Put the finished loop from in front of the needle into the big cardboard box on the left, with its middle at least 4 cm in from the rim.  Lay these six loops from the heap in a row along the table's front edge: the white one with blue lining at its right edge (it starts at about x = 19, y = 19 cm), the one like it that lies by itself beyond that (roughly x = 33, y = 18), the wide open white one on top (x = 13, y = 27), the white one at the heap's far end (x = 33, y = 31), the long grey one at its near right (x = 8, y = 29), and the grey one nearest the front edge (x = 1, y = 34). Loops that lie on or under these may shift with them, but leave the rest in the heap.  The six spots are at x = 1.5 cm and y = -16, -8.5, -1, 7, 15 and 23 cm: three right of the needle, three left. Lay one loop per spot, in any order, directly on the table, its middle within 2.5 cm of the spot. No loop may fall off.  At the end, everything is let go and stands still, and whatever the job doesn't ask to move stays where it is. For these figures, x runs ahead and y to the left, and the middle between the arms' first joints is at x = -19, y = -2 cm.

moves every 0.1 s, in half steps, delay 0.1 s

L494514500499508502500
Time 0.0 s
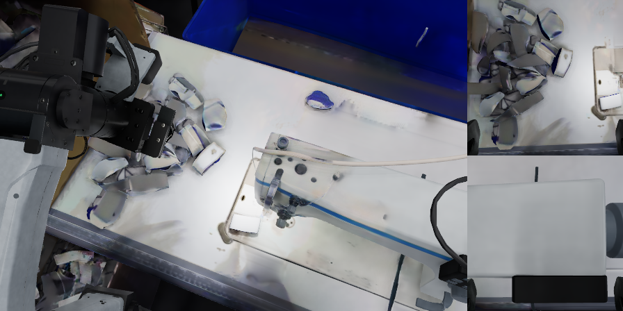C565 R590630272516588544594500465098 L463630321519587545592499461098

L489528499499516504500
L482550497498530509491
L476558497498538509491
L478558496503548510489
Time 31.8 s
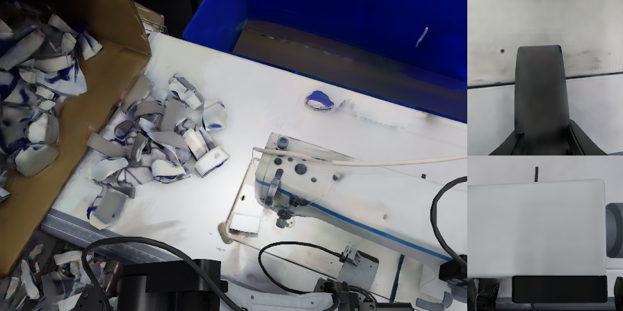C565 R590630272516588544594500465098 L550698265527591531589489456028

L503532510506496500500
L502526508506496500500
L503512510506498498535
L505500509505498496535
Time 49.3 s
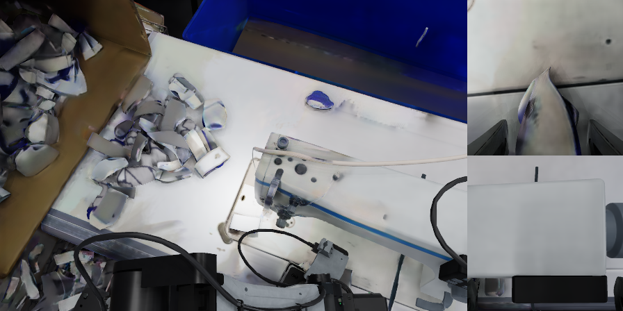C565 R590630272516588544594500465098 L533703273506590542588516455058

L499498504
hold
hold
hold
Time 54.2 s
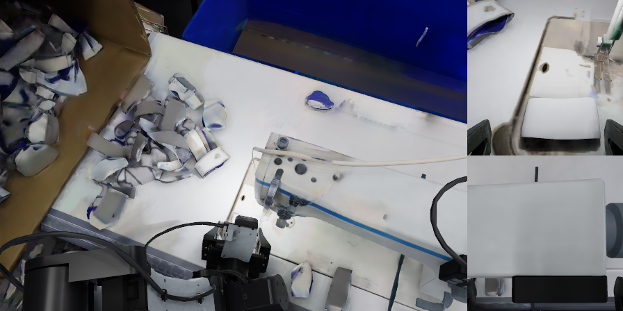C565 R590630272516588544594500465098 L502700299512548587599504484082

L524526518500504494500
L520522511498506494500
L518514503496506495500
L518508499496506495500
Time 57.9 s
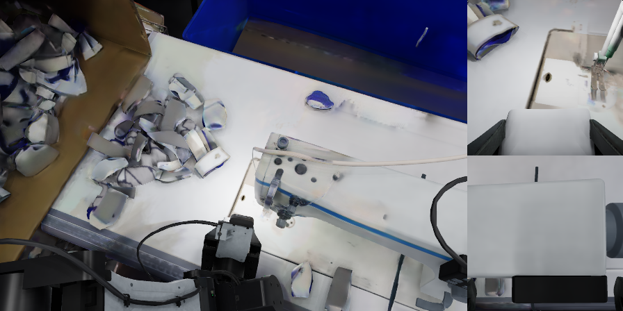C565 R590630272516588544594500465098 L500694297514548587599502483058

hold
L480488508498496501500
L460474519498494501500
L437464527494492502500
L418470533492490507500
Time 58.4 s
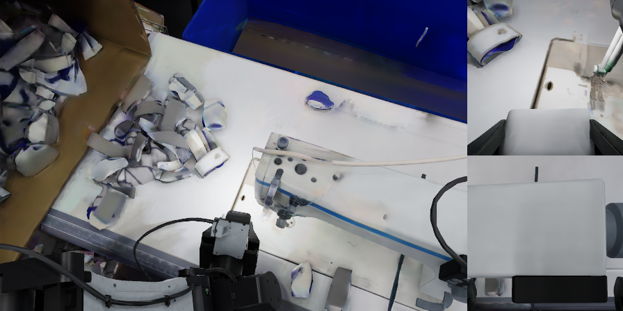C565 R590630272516588544594500465098 L498689299514546588599496486058

L408488528486492517500
L433512512484500522500
L437522513482502522500
L434524518479502521500
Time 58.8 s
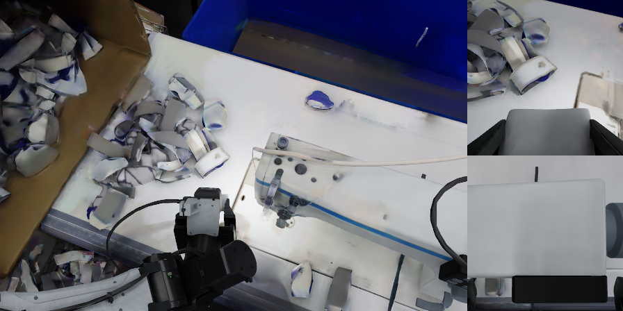C565 R590630272516588544594500465098 L487680306507545589600493495058

L423514530480500517500
L447516518481506514500
L456524520481508514500
L456530526479508513500
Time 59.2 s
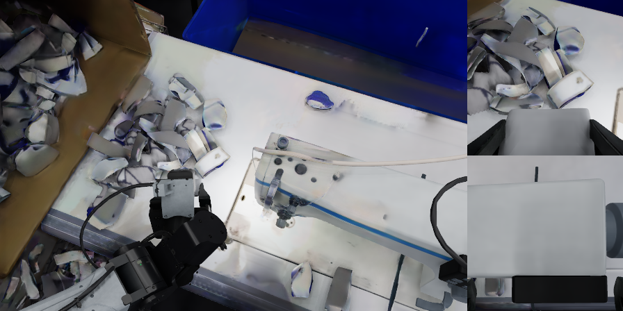C565 R590630272516588544594500465098 L475677312499548588600496504058

L443524538478504509500
L466518527482508503500
L478514532485512500500
L480508544488512495500
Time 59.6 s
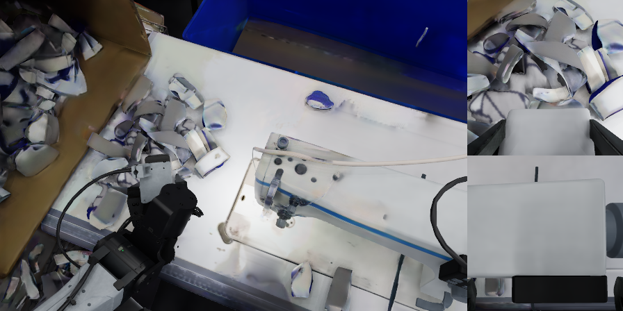C565 R590630272516588544594500465098 L463680317489555583599503512058

L465502559490506495500
L487492554495510491500
L493486559499512490500
L486484565501510489500
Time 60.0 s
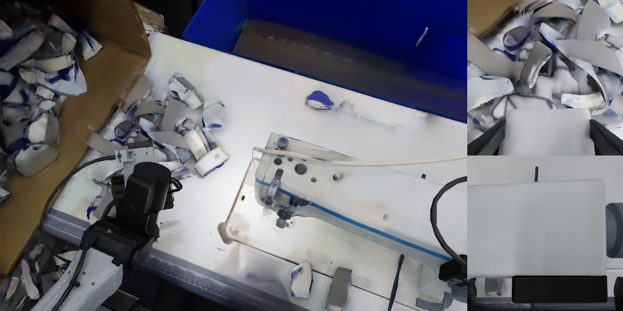C565 R590630272516588544594500465098 L453683323483563576598506517058

L469482576501504489500
L484482565503508491500
L483482568503510491500
L476484572503508491500
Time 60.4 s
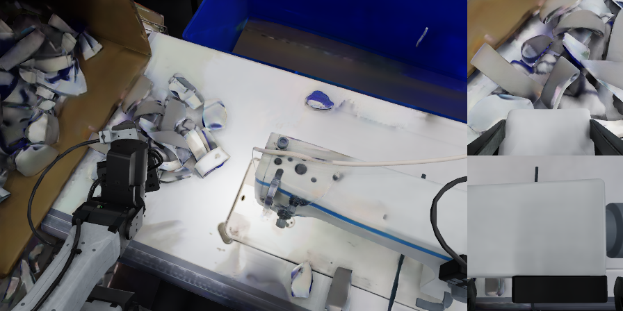C565 R590630272516588544594500465098 L445683330480566572597506522058

L460484581502502491500
L477484568505506490500
L477484568505506490500
L469488570503504491500
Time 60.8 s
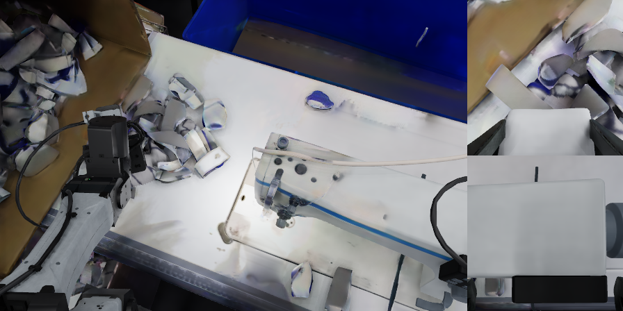C565 R590630272516588544594500465098 L438682338476569568596505528058

L453490579502500491500
L467492564503504491500
L469494562502504491500
L465498563500502492500
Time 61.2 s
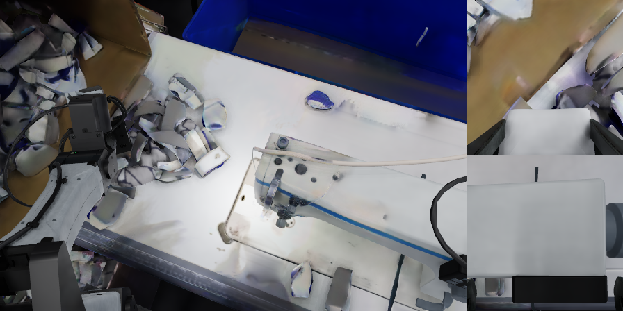C565 R590630272516588544594500465098 L429681346473570566594505533058

L451500573497500490500
L462506555497502490500
L466516552495502491500
L464524553495502489500
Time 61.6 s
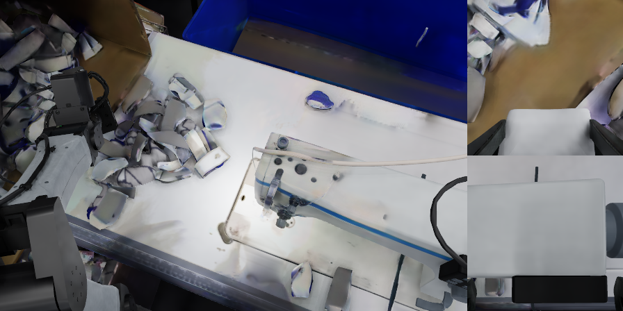C565 R590630272516588544594500465098 L420680355470571563592504539058

L458528561493502490500
L457538559495502489500
L466544554497504490500
L479546542497506490500
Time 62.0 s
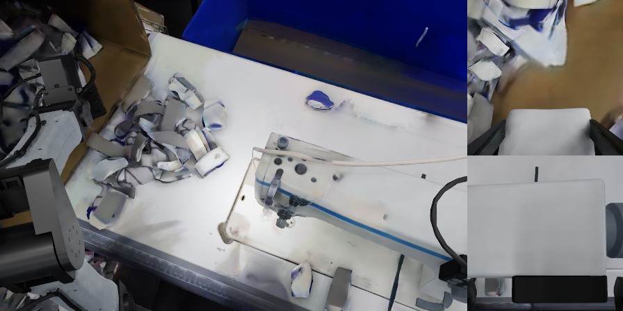C565 R590630272516588544594500465098 L412683364468574559590505543058

L486544538500508492500
L490536536504510493500
L493532538506510492500
L495526537508510493500
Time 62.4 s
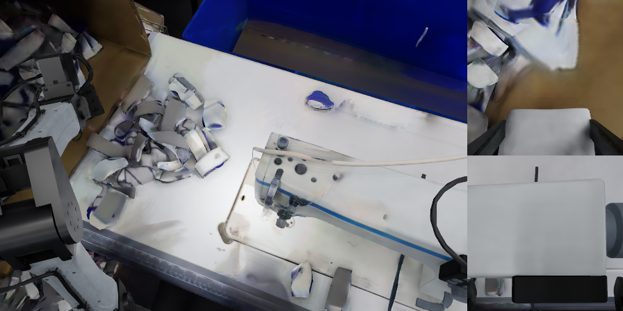C565 R590630272516588544594500465098 L409690366468577555590505544058

L495520537508510493500
L496516537511510495500
L494516535511510495500
L495520533510510493500
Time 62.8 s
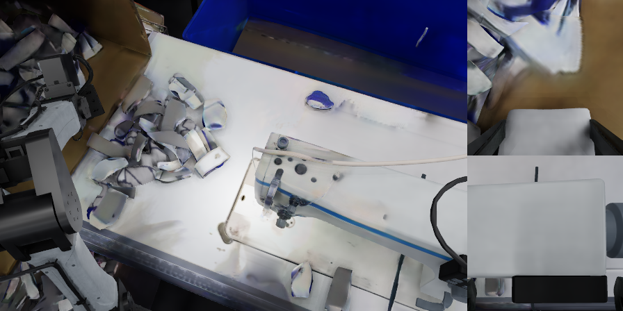C565 R590630272516588544594500465098 L409692368468577555590505544058

L495522533508510493500
L495518533508510493500
L499512532509510495500
L500508527511510495500
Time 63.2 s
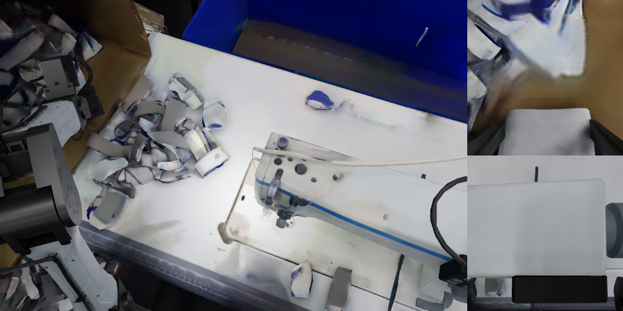C565 R590630272516588544594500465098 L408695369469577555590505544058

L501506525508508493500
L501508523508508493500
L501510523508508493500
L501508518506508494500
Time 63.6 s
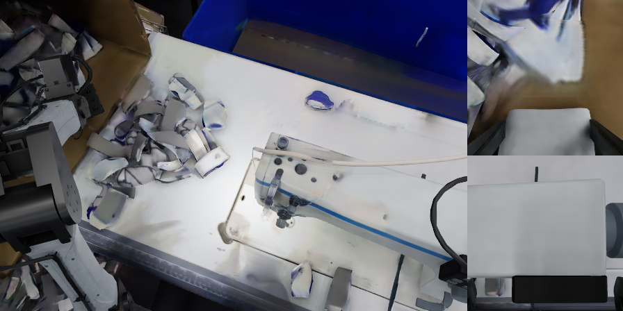C565 R590630272516588544594500465098 L407695371470576557590504543058

L504504513505506496520
L505498511503506497520
L504498505502504499512
hold
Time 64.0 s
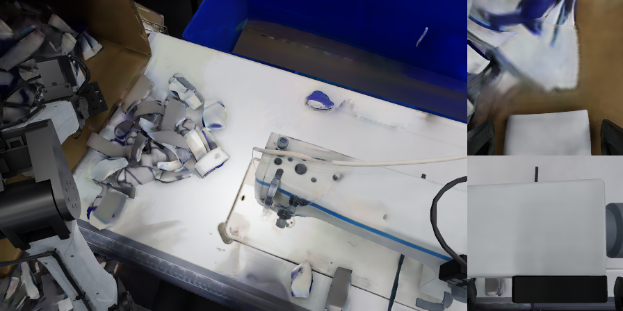C565 R590630272516588544594500465098 L408695373473575560592501540077

hold
L499504496
L499504496
L499504496
L499504496
L499504496
L499502496
L499504496
L499504496
L499504496
L499502496
L499504496
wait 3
L508484485
L513464473
L520444450498502499500
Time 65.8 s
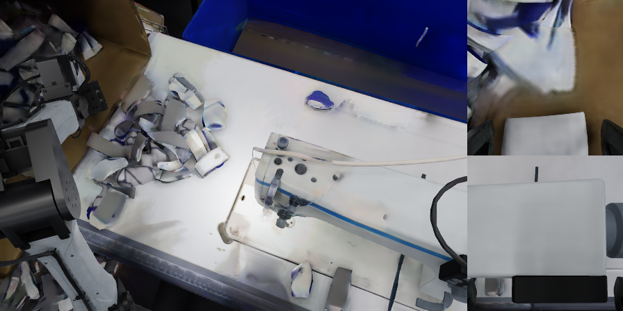C565 R590630272516588544594500465098 L408696373473576560592501540077

L527418431498506501500
L530414420499516502495
L530432412497524503495
L532460405490530503495
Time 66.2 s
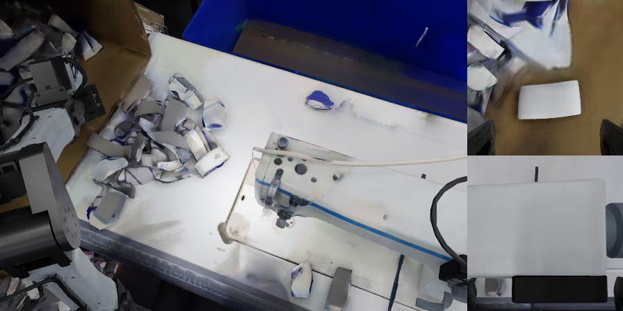C565 R590630272516588544594500465098 L410685362474575561593503536073

L534480400488534502495
L539482400488538502500
L539480407490540501500
L541482408492542500500
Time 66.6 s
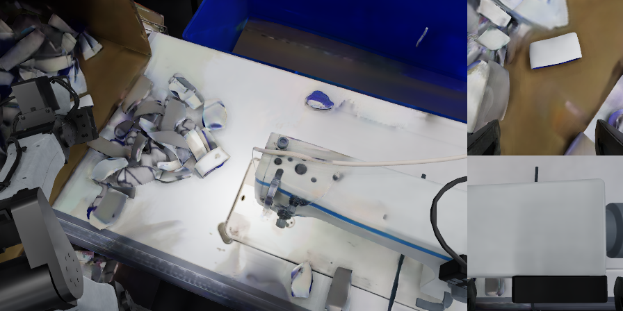C565 R590630272516588544594500465098 L412683347480578560597507523069

L543490408492544502500
L545498413492542500500
L545502413492544500500
L547502413492546500500
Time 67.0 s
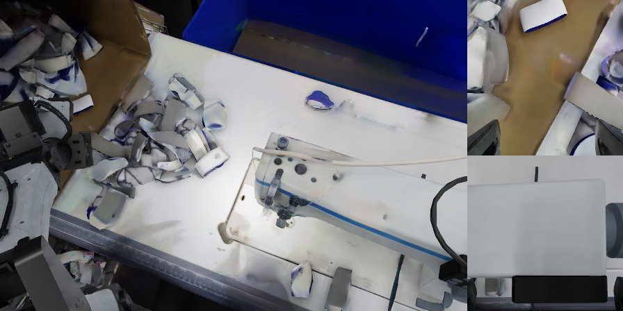C565 R590630272516588544594500465098 L415682335488580559599510506069

L546502417492542500500
L549502414494544502500
L551506412494546502500
L549508414494542500500
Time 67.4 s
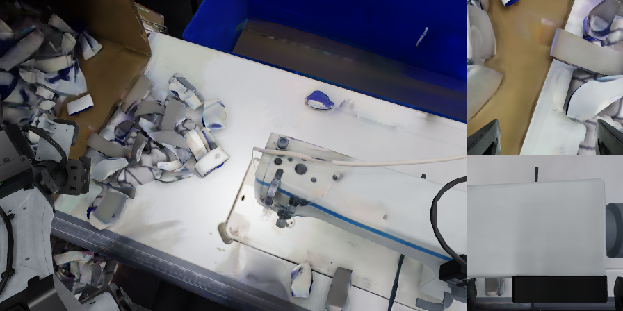C565 R590630272516588544594500465098 L416682324494581559599514491069

L551508413494546500500
L556508410493548498500
L556510414493544498500
L560512421494544495500
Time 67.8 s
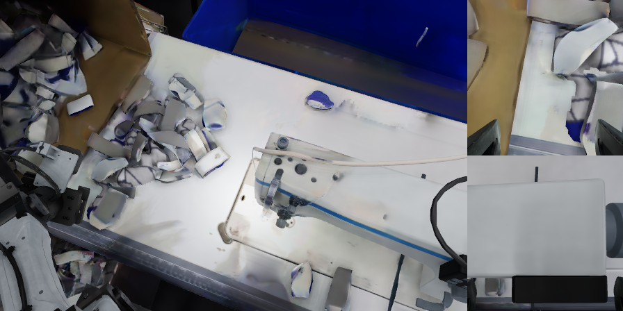C565 R590630272516588544594500465098 L418683312499582557595518475069

L560516430494542495500
L558516436496538493500
L557514445498534492500
L550508460500528492500
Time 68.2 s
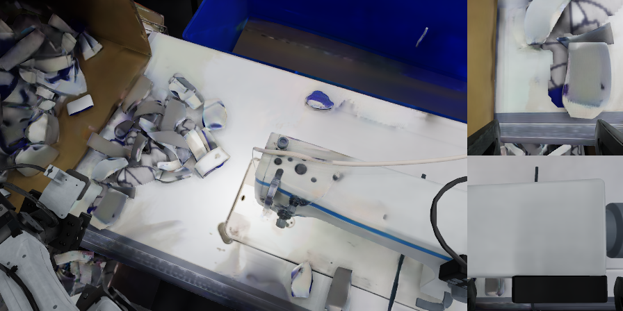C565 R590630272516588544594500465098 L421685301505585553589521459069

L547512475502522491500
L547514488501516489500
L544516493501512489500
L537514497503508489500
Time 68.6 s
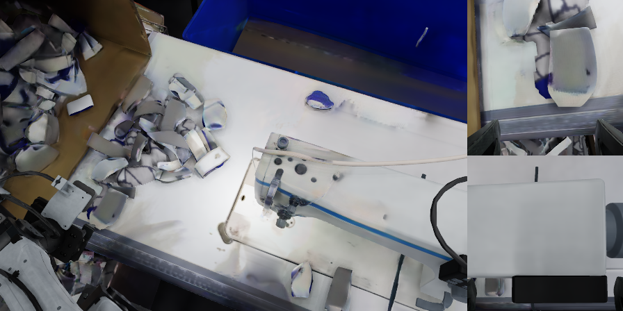C565 R590630272516588544594500465098 L422687299508585552586521454069

L535514500503508491500
L532514503504508493500
L529508506504508493500
L526502505504506493500
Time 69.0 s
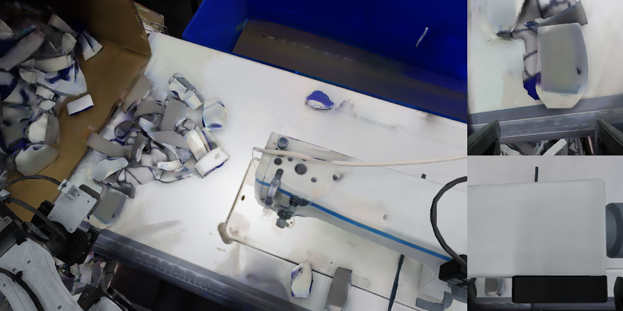C565 R590630272516588544594500465098 L424690298509586551586519452069

L524500503504506493500
L525500501503504491500
L527500498503504491500
L527500498503504489500
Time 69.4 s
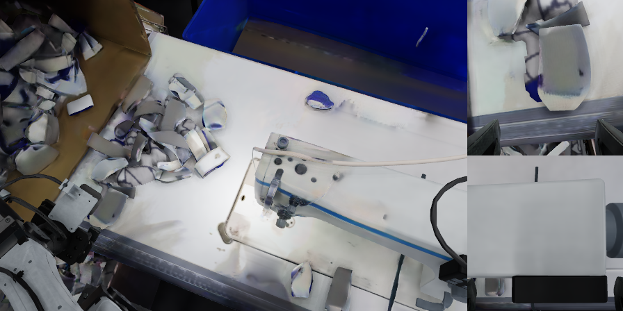C565 R590630272516588544594500465098 L424690299509585552585520452069

L525498499502504491500
L519496501502504493500
L512498498
L509500495
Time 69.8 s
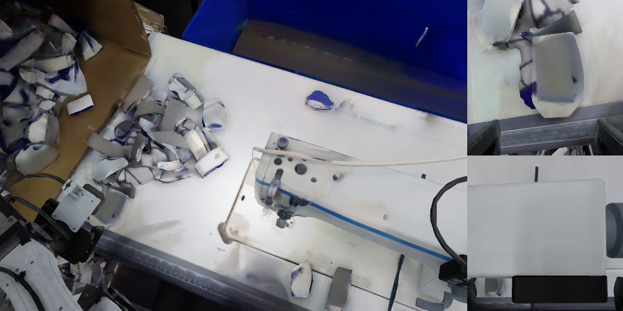C565 R590630272516588544594500465098 L426690300512584553584520450069

L506502494
L503502497
hold
hold
